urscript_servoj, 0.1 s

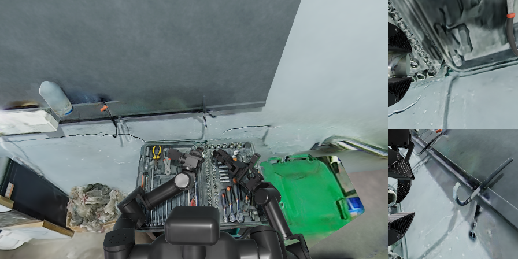R joints -1 -32 7 -103 -72 22 22, 531 -142 371, 72 69 4, 52 -51 -68, 50. L joints -45 13 -62 -99 118 -43 71, 549 -51 317, 59 -24 -77, 72 -28 63, 38. Camera -85 -8 1469, 57 -1 -82, -4 -100 -1
servoj([-0.0145, -0.5656, 0.1177, -1.8016, -1.2624, 0.3756, 0.3878]) # right
rq_move(133) # right
servoj([-0.7818, 0.2260, -1.0864, -1.7279, 2.0544, -0.7565, 1.2474]) # left
rq_move(163) # left

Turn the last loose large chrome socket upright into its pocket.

servoj([-0.0204, -0.5559, 0.1288, -1.7943, -1.2488, 0.3682, 0.3868]) # right
rq_move(134) # right
servoj([-0.7732, 0.1823, -1.1157, -1.7459, 2.0554, -0.9402, 1.1895]) # left
rq_move(190) # left
